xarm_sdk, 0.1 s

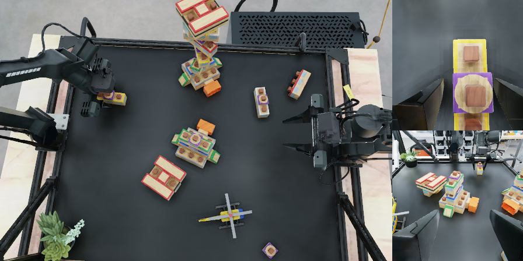R 3 -235 200, 1 94 -33, 100 -2 -1, 57. L 151 294 20, -5 -42 -91, -100 9 1, 56. Camera -223 -13 959, 28 2 -96, 5 -100 0
right.set_servo_cartesian([3.3, -235.0, 199.7, -178.0, -70.5, 87.0])
right.set_gripper_position(608)
left.set_servo_cartesian([151.1, 293.9, 19.6, 179.4, -25.0, -95.0])
left.set_gripper_position(601)

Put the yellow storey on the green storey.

right.set_servo_cartesian([3.3, -235.0, 199.5, -177.9, -70.5, 87.0])
right.set_gripper_position(613)
left.set_servo_cartesian([151.5, 293.0, 18.4, 179.7, -25.1, -94.9])
left.set_gripper_position(614)
